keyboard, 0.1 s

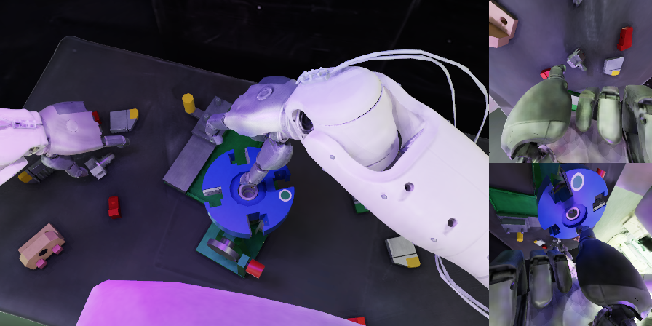R -9 560 251, -22 97 -12, 49 0 -87, 63, tips -53 -56 202, -50 -130 203, -21 -75 99, -2 -79 92, 15 -87 82. L -282 716 327, -12 98 19, 73 -4 68, 72, tips -57 58 200, -57 142 201, -20 75 102, 0 77 96, 19 83 84. Camera 796, 0 92 40, 100 0 0

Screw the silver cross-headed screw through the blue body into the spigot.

R> z2 L> a1 f1 z2
